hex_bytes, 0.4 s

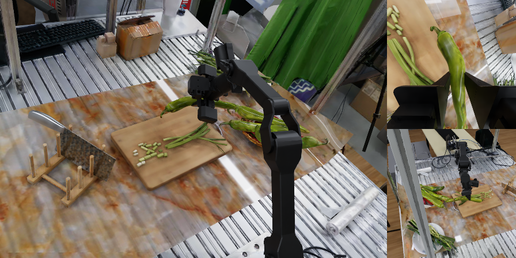R 168 684 817, -38 86 34, -9 -40 91, 21. Camera 804, 17 69 70, 97 -23 0

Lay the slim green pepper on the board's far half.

C8A6E29F18369E84FDD28
